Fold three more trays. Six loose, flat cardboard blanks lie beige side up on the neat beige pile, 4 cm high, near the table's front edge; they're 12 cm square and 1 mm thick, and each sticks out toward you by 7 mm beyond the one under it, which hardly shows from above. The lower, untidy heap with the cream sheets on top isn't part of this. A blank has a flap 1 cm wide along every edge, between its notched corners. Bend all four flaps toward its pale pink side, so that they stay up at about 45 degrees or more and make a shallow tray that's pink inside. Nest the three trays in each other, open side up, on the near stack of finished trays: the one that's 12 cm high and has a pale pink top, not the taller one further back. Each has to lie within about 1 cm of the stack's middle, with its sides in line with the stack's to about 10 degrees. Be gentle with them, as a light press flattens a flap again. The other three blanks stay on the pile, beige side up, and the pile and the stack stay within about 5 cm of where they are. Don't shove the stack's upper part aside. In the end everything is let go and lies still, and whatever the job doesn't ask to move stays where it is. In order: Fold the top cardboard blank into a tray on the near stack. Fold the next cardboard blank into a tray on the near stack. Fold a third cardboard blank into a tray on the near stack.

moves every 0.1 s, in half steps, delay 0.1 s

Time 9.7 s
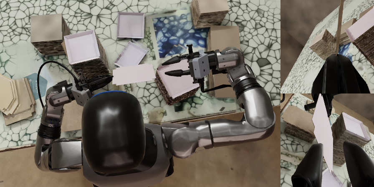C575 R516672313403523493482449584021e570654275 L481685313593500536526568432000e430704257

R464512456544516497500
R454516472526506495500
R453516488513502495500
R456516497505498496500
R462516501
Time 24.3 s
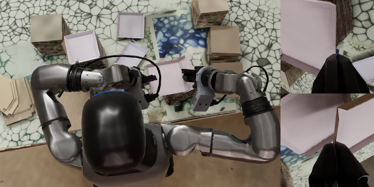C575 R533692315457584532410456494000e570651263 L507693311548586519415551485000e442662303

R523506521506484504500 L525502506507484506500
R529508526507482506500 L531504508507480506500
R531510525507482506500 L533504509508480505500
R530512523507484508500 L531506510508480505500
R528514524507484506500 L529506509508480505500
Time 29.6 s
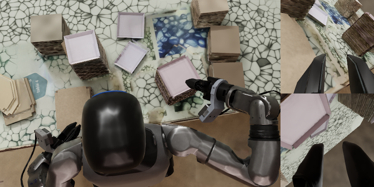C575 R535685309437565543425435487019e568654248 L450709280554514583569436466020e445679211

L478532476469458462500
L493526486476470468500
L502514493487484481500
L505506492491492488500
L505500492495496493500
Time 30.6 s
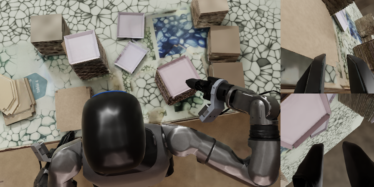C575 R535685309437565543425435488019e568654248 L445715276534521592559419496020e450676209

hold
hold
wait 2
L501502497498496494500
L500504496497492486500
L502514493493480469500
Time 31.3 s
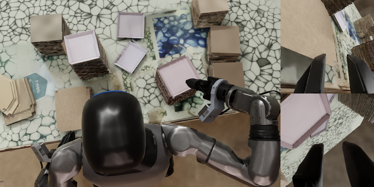C575 R535685309437565543425435488019e568654248 L446715276534520592557418497020e450675209

L501522491490470455500
L502528493486462443500
L502530495485458437500
L501528504485460437500
L500526513489462440500
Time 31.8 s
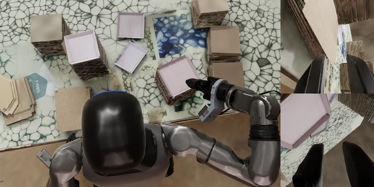C575 R535685309437565543425435488019e568654248 L446719275516519597523404514020e455677209

L498518524493476458500
L498512529495486474500
L501506519498494488500
L503502509e508510504
L504502505
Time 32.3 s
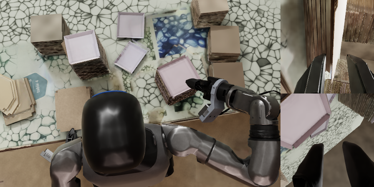C575 R535685309437565543425435488019e568654248 L445722279505520598497402521020e456680210

L503500503
hold
hold
hold
L503500501498502501479
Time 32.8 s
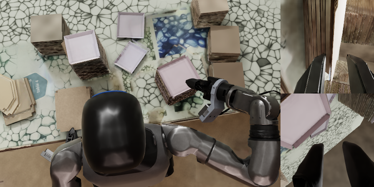C575 R535685309437565543425435488019e568654248 L445722279505520598496402520020e457681210

L500496500501502502480
L500492500501502502492
L499492498
R498500501 L499480498
R494502502496502501500 L499472498
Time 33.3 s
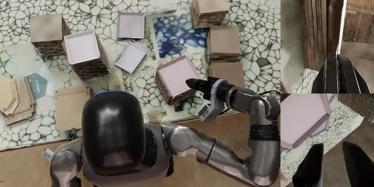C575 R535685309437565543425435488019e568654249 L445721279506520598498402520000e457680210

R478504510484508510500 L497450510511512517500e503488497
R461504516472512517500 L496436523523524534500e491498499
R452502520466512523500 L499434532533536554500
R453498522468514523500 L503438537536542563500
R457494522470514522500 L504446541540542568500
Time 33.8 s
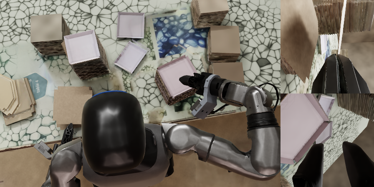C575 R530687311435567536430429505019e568648254 L445710283519509598520402506000e455680210

R460492523470514522500 L507450542541542570500
R459490522467514521500 L514456544541542570500
R457490522463514522500 L518460544541540570500
R456488520460514523500 L524464549543540570500
R456486520458514524500 L529468551545538571500
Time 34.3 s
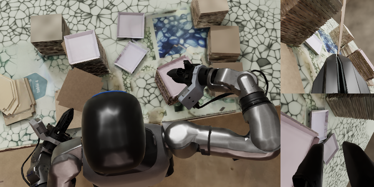C575 R521687315429566523442426533019e568644265 L449700293549497587560429464000e443687216

R456480520454514525500 L540476551549536569500
R456478518450512525500 L551482552550534567500
R459472515444508527500 L565490551555534563500
R462466512438506527500 L574494550559532561500
R470458505435502526500 L582498538565530555500
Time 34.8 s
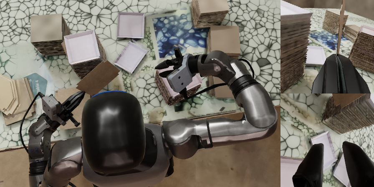C575 R511686317419559503458438566019e568648277 L459695305572497569568484428000e434698230

R478452498435496526500 L585500528570528551500
R492450490442490521500 L576492510571528542500
R500446487450486521500 L567486497570528538500
R504454488467488514500 L545486488555522529500
R503464490480490509500 L528486490542516521500
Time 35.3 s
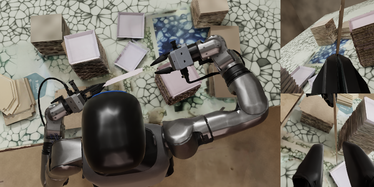C575 R508678315412541475461469587019e566653285 L475693310586493551548543424000e436705242

R502476495493494505500 L514490493523510511500
R499484498 L508492497510506505500
R498490501 L504494499
R496490501 L503494501
R496490501 L503494501
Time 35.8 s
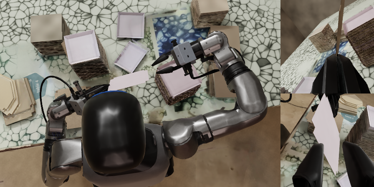C575 R509675314412536469459475588019e566653286 L477693308589494545541555427000e436706245

R498490501 L503494501
R498492501 L502494499
R500496500
hold
hold
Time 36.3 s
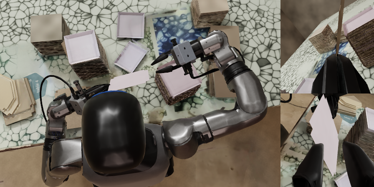C575 R509674315412536469459474587019e566653285 L478692308589494545540556428000e436706245

hold
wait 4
R501500491509506501500
R503500484518510502500
R500504466536514504500
R497510452549518505500
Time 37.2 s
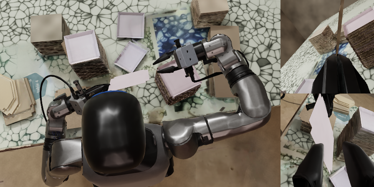C575 R510673314410537478465465587019e567650281 L478692308589493544540556428000e436706245

R490512448546516504500
R478516451536508504500
R464524466517502505500
R459526481507500502500
R460526489
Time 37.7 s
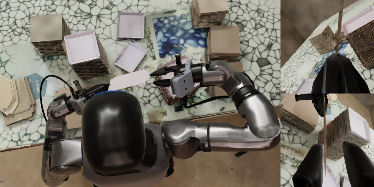C575 R506675307407538500475440576019e568643270 L478692308589493544540556428000e436706245

R463526492
R476518494499500498480
R488512496499500498480
R497508497499500498492
R497506497
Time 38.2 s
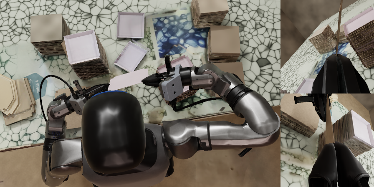C575 R501677306407538500475439576000e568645272 L477692308589493545540556428000e436706245

R499506496
R499506496
R502504495493500498500 L505496502511500502500
R507504495486502497500 L508494504522498502500
R515502494472506493500 L514484510550496509500
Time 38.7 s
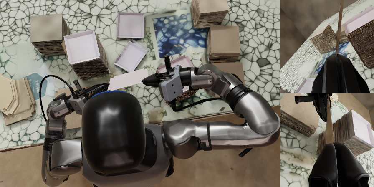C575 R501678306408539500475440576000e568645272 L477692309589493545541558429000e436706246

R519498495463510492500 L518478515571496512500
R525500497456512491500 L521472518585494516500
R525504499454512491500 L523474517587494517500
R520506501464510494500 L519480510567496514500
R514504503473506497500 L515488505548498510500
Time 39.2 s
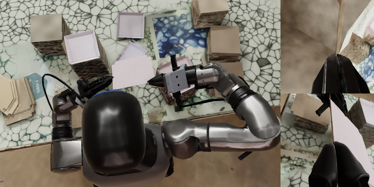C575 R505678306410543497479463591000e567642270 L481687313588479542536589470000e442710254

R507502502485502499521 L509494501525500506500
R502500499492500501521 L506496500511500502500
R501500502496502501514
L501502504
L501502504
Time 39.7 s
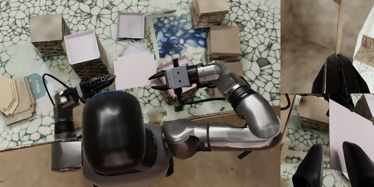C575 R506678305410544494479472594020e567642270 L482685313589475537532593485000e444710258

L501502504
hold
R516498503
R532496505
R532468495498508494500 L492492495494516489500
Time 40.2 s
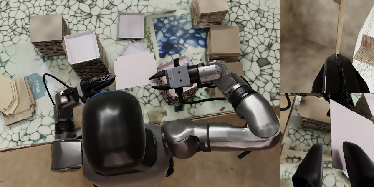C575 R508678306410543493480473594020e567642269 L482685313589475538533593485000e443710259

R524442483495516491500 L481482488485532478500
R491422476497512497500e486478439 L471468479479548465500
R462416478498500505500e492494467 L469464475476556458500
R456426495504486518500 L471464474476554458500
R463438509511476524500 L473468478477550460500
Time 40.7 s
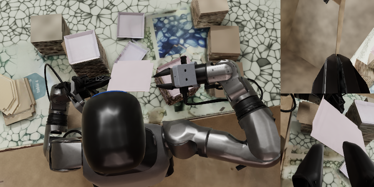C575 R508665303410544498484474595020e565638261 L479681310592463516540584463000e435706263

R479456518515474524500 L481476483483536470500
R493470522516480520500 L486482490488522479500
R501486515512490510500 L492490495494510489500
R503494508508498504500 L493494498
R503502503 L494496502
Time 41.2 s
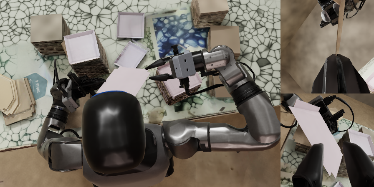C575 R504657305406531486475464590020e567642270 L476678307586448502544571445000e431704267

R503502503 L494496502
L494496502
L496496501
L496496501
L498496501
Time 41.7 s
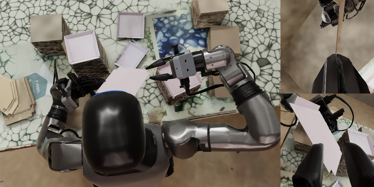C575 R504658306406532487475464590020e567642270 L476678307586448501544571445000e431703267

hold
hold
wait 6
R503504503509498501500
R507510506517496500500
R514522514539494501500
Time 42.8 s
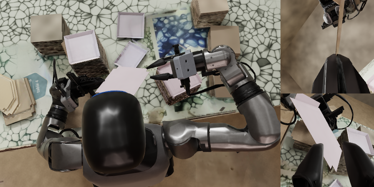C575 R505658306406532488475461589020e567642270 L475677307585448501544571446000e431703267

R518532521556492503500
R519540523567490503500
R516544522567488503500
R503540514553488500500
R493534509539490501500
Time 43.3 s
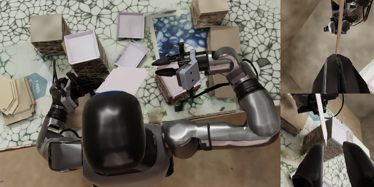C575 R508665312406534498473428563020e568645272 L475677307585448501544571446000e431703267

R476526505522494501500
R466522500511496500500
R463516497
R462514495
R475508496500498500480
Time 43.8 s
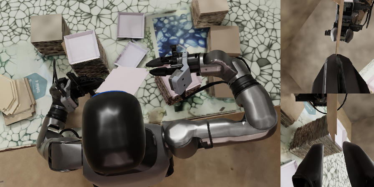C575 R504670313406534501471420552020e568648276 L475677307585448501544571446000e431703267

R486502497502498499480
R492498496503498501492
R492496496
R494496496
R495496498
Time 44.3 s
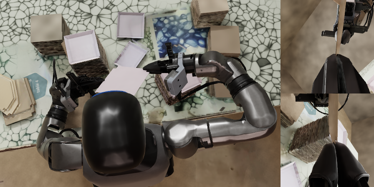C575 R502671313406534501471419551000e568648277 L475677307585448502545571446000e431703267

R494496496501496497500 L501498502494504500500
R496494495503496497500 L499494503485508501500
R495486493507492491500 L498486507467520502500
R497482491512490485500 L497478510451530501500
R496474489514486480500 L498470511436538500500
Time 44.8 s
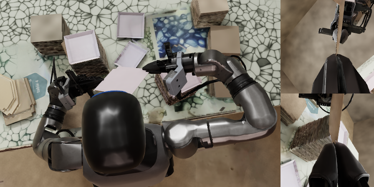C575 R501670313408539500466419548000e568648277 L475676307586450502540566436000e428701267

R493472488516482479500 L496468512429540498500
R493468486514480480500 L496468512429538498500
R492466484511478483500 L496468512434536499500
R493472486507482489500 L496474508451528499500
R492478490504486494500 L498480507463520499500
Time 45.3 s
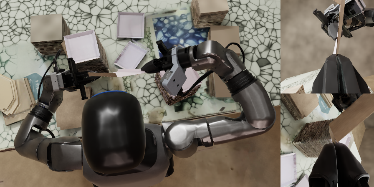C575 R501665310416554494447422534000e567648279 L474670310588452502517527405000e420693267

R493486494502492499521 L500488504482510496500
R494490496501496502521 L500490504492504496500
R499496498501500502514 L497494503
R500496500 L495494504
L495494504
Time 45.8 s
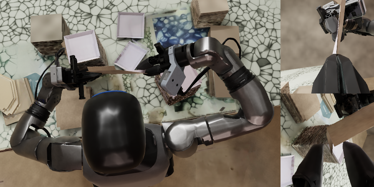C575 R500663309418556490444423530020e567649281 L474669310588452501510515402000e418690268

L495494504
L497496503
R515488499 L497496503
R528478494
R547472511509500514500 L502492518517492513500
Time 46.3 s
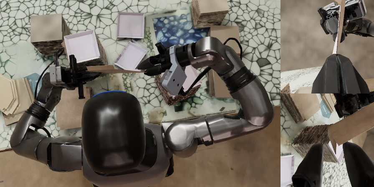C575 R501662309418556490444423530020e567649281 L474668310587451501510515402000e418690269

R555474527518498525500 L507486536537486525500
R553482546507504536500 L514480550557478539500
R546484556494510541500 L517478558565472544500
R537482555467518544500 L519478557569470547500
R532480548448520545500 L520478554569470547500
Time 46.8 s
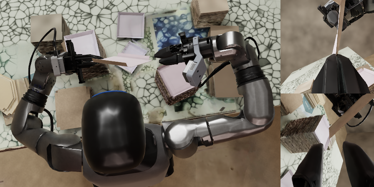C575 R511657316407537494463412531020e567649280 L476662319596471499514550415000e420686278

R526476531431518538500 L518484544558474541500
R520476520424514530500 L516488537548478533500
R514482510437508519500 L509494524532486522500
R510490503454504513500 L506496517520492514500
R504498499474502505500 L503500509509496507500
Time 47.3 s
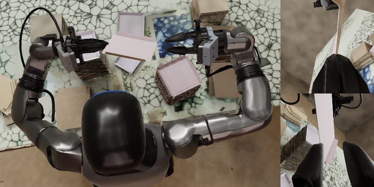C575 R515652322401512494487430570020e567650281 L479659326600496507508581441000e421680286

R502500499487502500500 L502500506505498502500
R501502497
hold
hold
hold
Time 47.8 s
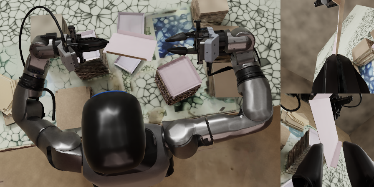C575 R515652322401510494489436576020e567650281 L480659327600497508507582443000e422679286

hold
hold
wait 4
R499502498503508497500
R498504494509516495500
R496510489518532485500
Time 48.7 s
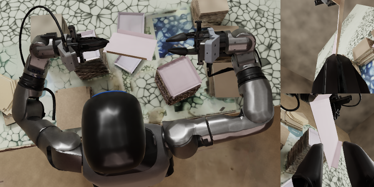C575 R516652322401511498491435575020e567648278 L480659327600497508507583444000e422679286

R490516484522544479500
R486520480529556474500
R479528478528562473500
R469532490525556476500
R458532503522546479500
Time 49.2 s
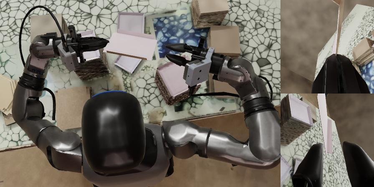C575 R515653319412523541508421561020e565639259 L480659327600497508507583444000e422679286

R454528515512524487500
R463522520505512492500
R479512518501504497479
R493506511501502497479
R502504506500502500492
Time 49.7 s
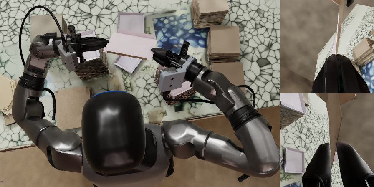C575 R507657321421525555510416553004e563637255 L480659327600497508507583444000e422679286

R501504504
R503504503
R503506503
R508516497500496494500 L506508493503504509500
R514524493502490489500 L512518487509506518500
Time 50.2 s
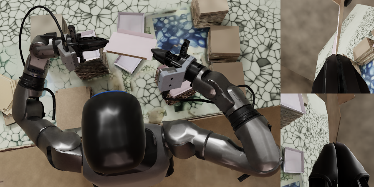C575 R507658321421525555510416553000e563637256 L480659328600498509507583444000e422679287

R531548485506476470500 L528540473520514542500
R544568480510464458500 L541560461530522559500
R553582476513456444500 L552574455535524572500
R559588474514454435500 L557580453535524579500
R558584479518454427500 L560580454534520581500
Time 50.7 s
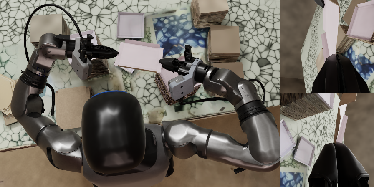C575 R514670317419544539475414546000e566640259 L487669322594534500469587461000e424675290

R558578483521454424500e515528524 L559578459532518580500
R556568490525458423500e512524521 L558578466528512577500
R554560495525460423500 L555574471528506575500
R551554498526466431500 L556572477525496557500
R547546506530470442500 L551568483524490542500
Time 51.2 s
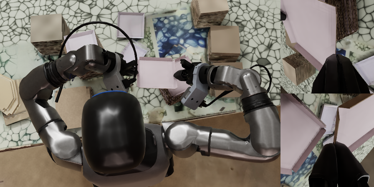C575 R526686313445580524421440517000e568645263 L499684314559580506421559486000e432666299

R535532508526480465500 L539554490518488519500e541484519
R526524507517486483500 L528536496514488503500e522490509
R513510506509494495500 L515520499509494495500
R508504504 L508510499
R501500504 L504504500
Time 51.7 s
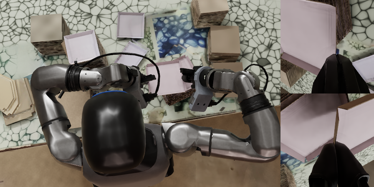C575 R533692314459586529410457498000e569647263 L506692312548586518415551487000e440664303

hold
hold
R501498504
hold
hold
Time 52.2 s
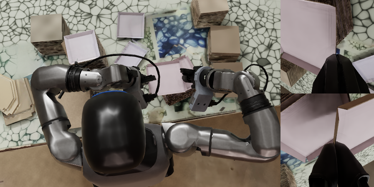C575 R533693314459586529409458498000e569647263 L506693312549585519415551487000e440664303

hold
R507500506503496503500 L507500502501494502500
R513500512506490504500 L516500503503490503500
R522504520508482505500 L525502504507482506500
R529508526508478505500 L532502505509478507500
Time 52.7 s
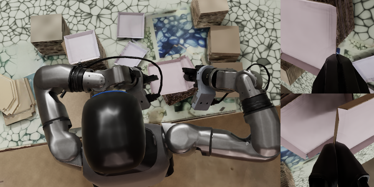C575 R534692316457585530410457493000e569648264 L508693312547586522415550484000e443663304

R532512524507478506500 L532504507509476507500
R532512522507480506500 L531504508510476505500
R529514521507482506500 L530504506510480505500
R527516522506482504500 L530506506510480505500e557474498
R528524524508480504500 L531514508510480505500e560478495
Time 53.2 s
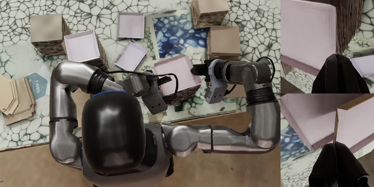C575 R540694321448581528415453477000e570651269 L515694313537586534416547474000e456660306

R529530526508478505500 L531526510508476505500
R518534519508482504500 L524534506505484502500
R511536513507490502500 L511536507503490503500
R503522508504496500500 L502522506
R501510504 L500510504
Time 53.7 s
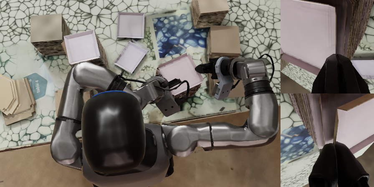C575 R545701324442578524420451466000e570652273 L520700313531586542418546467000e466659305

hold
hold
hold
R500502500501498497514 L500500500500500500514
R500502500501498497514 L500500500500500500514
